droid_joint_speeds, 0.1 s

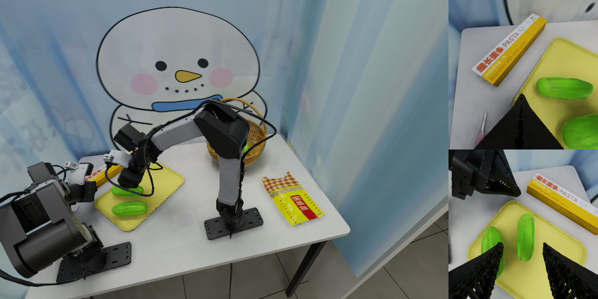R joints 53 89 56 -20 -9 -17, 222 112 105, 24 56 -79, 95 -32 6, 64. L joints 26 54 21 -21 32 32, 244 233 70, 67 -28 -69, -33 -94 7, 0. Camera -380 -68 700, 72 -22 -65, -29 -96 0

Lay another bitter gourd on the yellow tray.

done
